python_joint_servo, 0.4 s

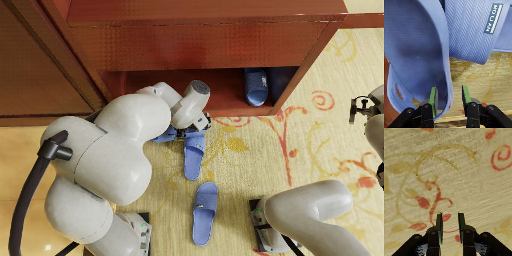R joints 8 -62 -49 -151 -54 104 -81, 231 -623 312, 9 -21 -97, 93 -32 16, 28. L joints -42 12 5 -134 14 131 46, 378 66 87, -8 29 -95, -100 3 10, 41. Camera -31 43 1086, 40 -4 -92, -11 -99 0
right.servo_j([0.147, -1.090, -0.860, -2.627, -0.946, 1.822, -1.406])
right.gripper.move(0.028)
left.servo_j([-0.735, 0.215, 0.089, -2.345, 0.238, 2.290, 0.799])
left.gripper.move(0.041)

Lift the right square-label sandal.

left.servo_j([-0.744, 0.239, 0.089, -2.327, 0.240, 2.296, 0.780])
left.gripper.move(0.042)
